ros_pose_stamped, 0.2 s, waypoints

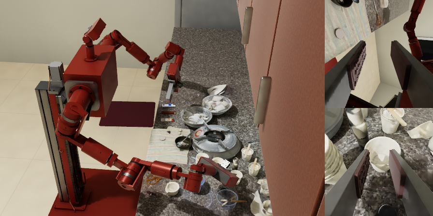R 671 -316 69, 52 59 -62, 75 -66 -1, 23. L 359 68 193, -15 -88 -44, -8 -43 90, 30. Camera 495 -1560 1254, -8 82 -56, 99 10 0
right_pose: {position: {x: 0.6707, y: -0.3158, z: 0.0690}, orientation: {x: -0.820, y: -0.369, z: -0.397, w: 0.183}}
right_gripper: {position: 0.0235}
left_pose: {position: {x: 0.3587, y: 0.0678, z: 0.1925}, orientation: {x: 0.846, y: -0.074, z: -0.040, w: 0.526}}
left_gripper: {position: 0.0299}

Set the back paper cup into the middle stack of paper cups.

right_pose: {position: {x: 0.6779, y: -0.3131, z: 0.0657}, orientation: {x: -0.821, y: -0.367, z: -0.399, w: 0.178}}
right_gripper: {position: 0.0646}
left_pose: {position: {x: 0.3587, y: 0.0678, z: 0.1925}, orientation: {x: 0.847, y: -0.077, z: -0.038, w: 0.525}}
